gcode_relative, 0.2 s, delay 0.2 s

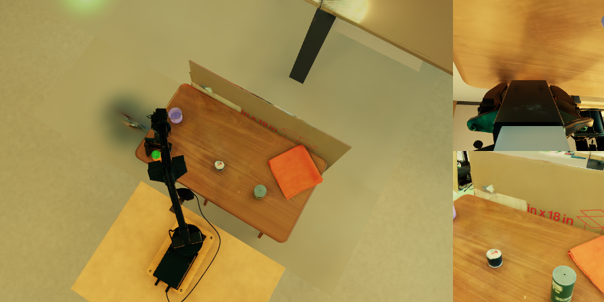R 194 251 18, -71 -22 -67, 28 -96 1, 51. Camera 53 -111 1254, 21 12 -97, 50 -87 0

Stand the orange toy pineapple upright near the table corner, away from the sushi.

G91 G1 X11.4 Y3.5 Z19.8 A-0.1 B0.1 C0.0 S51.3
